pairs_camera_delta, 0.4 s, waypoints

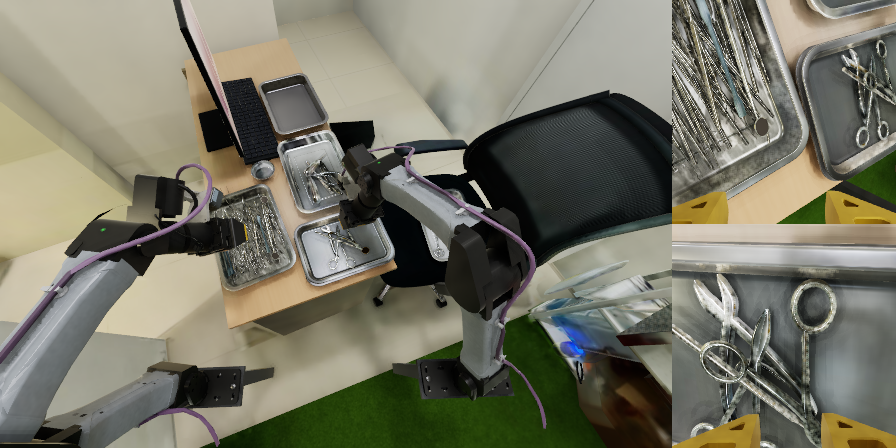R 42 -2 734, -26 43 87, 90 -21 38, 21. L -225 27 598, 40 2 92, 89 -22 -39, 36. Camera 736, 0 -45 -89

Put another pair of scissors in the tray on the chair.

R: position x=-2 y=+12 z=+36 rotation rx=+0.6 ry=-0.1 rz=+0.1 grip=+1 | L: position x=+0 y=+0 z=+0 grip=-1
